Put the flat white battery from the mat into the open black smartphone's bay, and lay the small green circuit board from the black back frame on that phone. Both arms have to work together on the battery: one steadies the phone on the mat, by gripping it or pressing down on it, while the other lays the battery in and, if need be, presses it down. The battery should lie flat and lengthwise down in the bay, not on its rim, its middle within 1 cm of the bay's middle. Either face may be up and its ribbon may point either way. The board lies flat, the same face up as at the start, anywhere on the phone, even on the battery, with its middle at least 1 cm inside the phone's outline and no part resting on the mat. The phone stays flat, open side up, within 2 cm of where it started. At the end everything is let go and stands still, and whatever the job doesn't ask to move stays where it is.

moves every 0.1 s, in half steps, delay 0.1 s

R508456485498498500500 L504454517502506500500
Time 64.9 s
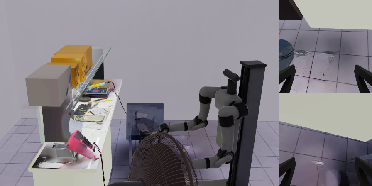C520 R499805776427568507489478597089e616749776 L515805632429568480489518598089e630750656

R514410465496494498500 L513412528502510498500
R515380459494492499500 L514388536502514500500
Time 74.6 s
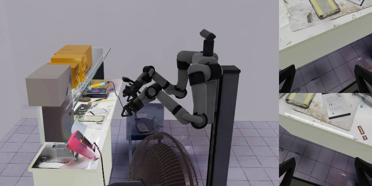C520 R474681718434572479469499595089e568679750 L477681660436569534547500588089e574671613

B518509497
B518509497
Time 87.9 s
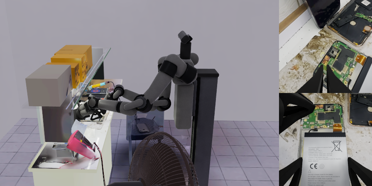C520 R424699685431573505506500600067e534677688 L401699681460563567585500552005e501649618

R504508496
R504508496
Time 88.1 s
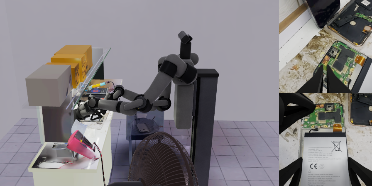C520 R424700685431573504506500600067e534677687 L401699681460563567585500552005e501649618

R504508496
R504508496
R504506496
R504506496
R504506496
R502506498
R502504498
R502504498
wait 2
R502502500500500498514
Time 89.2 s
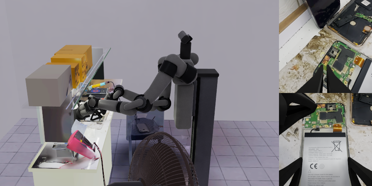C520 R424700685431573504506500600067e534677687 L401699681460563567585500552005e501649618

R502502498500500498509
R502500500500500498506
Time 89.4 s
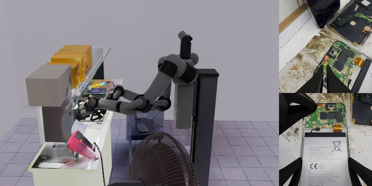C520 R424700684431573503505500600072e534677687 L401699681460563567585500552005e501649618

R502498502
hold
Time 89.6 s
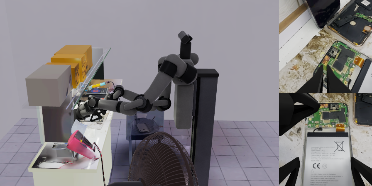C520 R424700684432573503505500600076e534677687 L401699681460563567585500552005e501649618

hold
R500478502 L502480500
R498456502 L502456498
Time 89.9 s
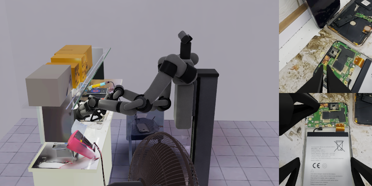C520 R424700684432574503505500600076e534677687 L401699681460563566585500552005e502649617

R486444514 L518446482498494498515
R475440527 L527436469500488502515
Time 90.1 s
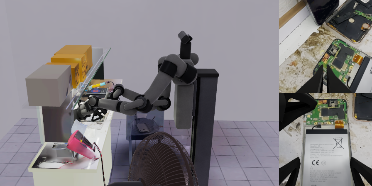C520 R426699684435576503505500600075e533677687 L403698679461566564585498553008e502649615

R455450545500504508484 L537442463500484504531
R447474563500506504484e458478509 L545462455500482502523
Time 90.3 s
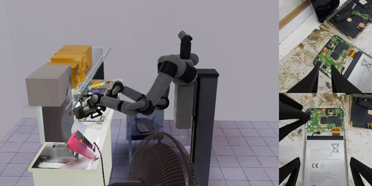C520 R423694686434575503505501600071e530675688 L407693676458566562582499557023e505650610

R451484557500506504492e462480509 L543472457500484500513
R451478551500504506488 L539466455500482502523
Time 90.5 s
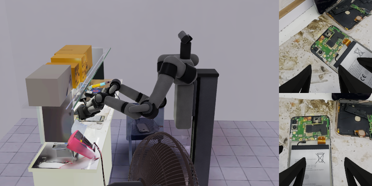C520 R420695693436576504507500600058e526674689 L412693672455568558578498562040e510652604

R443474553500504506488 L539458455500482504523
R445476555502504506493 L539460463500484504513
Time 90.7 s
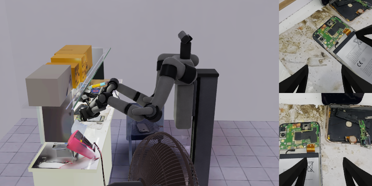C520 R416695698436577505509500600049e523672691 L417692667452569554574498568056e514655600

R447478553502504506488 L541466459500484502523
R447478549500502506488 L539464463502484502522
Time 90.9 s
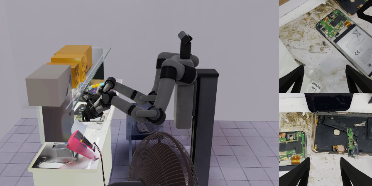C520 R412696703437577507511500599043e519670693 L422691662449570550569499572067e518657597

R451476549500502506493 L533464467500486502513
R463474533502502508500 L522470482500490504500
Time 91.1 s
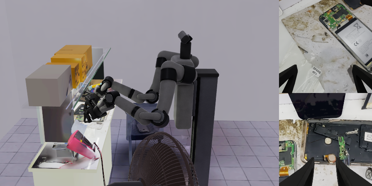C520 R409696708438578507512500599032e516668695 L426690658447571547565499576083e522660595

R467478525502502508495 L506470496502496506500
R471484523500500506494 L494472502504500506500
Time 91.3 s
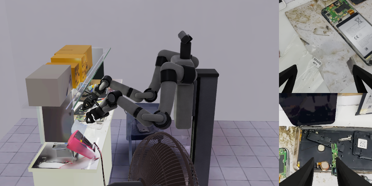C520 R406696711437577508513500599032e514666696 L429690656446571544563499578084e525661594

R473486525 L490470504504502506500
R472480521502500508500 L490468506504502506500
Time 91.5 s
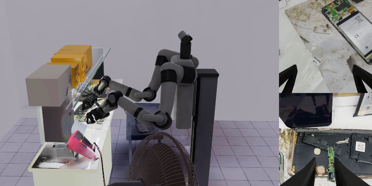C520 R405697713438578508513500599027e513665697 L429690655446572544562499578084e525662594

R478480512502502508500 L488466506504500506500
R484486506500500506500 L488466506504500506500
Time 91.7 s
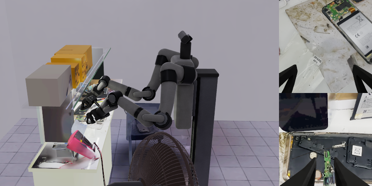C520 R403697715437578508513500599027e512665698 L429690655446571544562499578084e525662594

R486490504e496500514 L492474506502502506500
R486492504502500506500e498500514 L494480506
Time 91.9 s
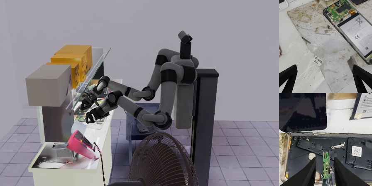C520 R403698714438578507513501599027e512665698 L429689655445571544562499578084e525661594

R488494510504502506500 L496486504
R488490506502500506500 L496492504
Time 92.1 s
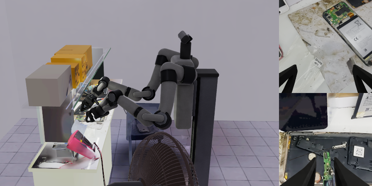C520 R403699715438578508513501599027e512665699 L428687655445570545562499578084e525661594

R488486502502500506500 L498494502
R488482504502500506500
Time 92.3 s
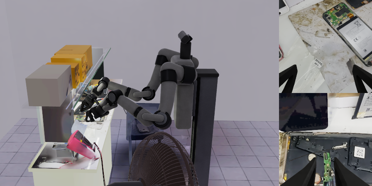C520 R403700715438578508513500599027e512665699 L428687655444570545562500578084e525661594

R488482504502500506500
R488480504502500508500
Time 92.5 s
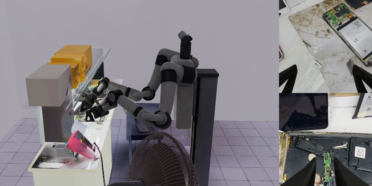C520 R403700715438578508513500599027e512665699 L428687655444570545562500578084e524661594

R488482504500500508500
R492486504
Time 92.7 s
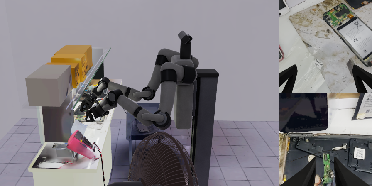C520 R402699715437577508513500599027e512665699 L428687655444570545562500578084e524661594

R494490502
R496492500
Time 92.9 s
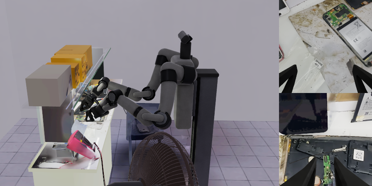C520 R402699715436576508513500599027e512665699 L428687655444570545562500578084e524661594

R498496500
R498496500
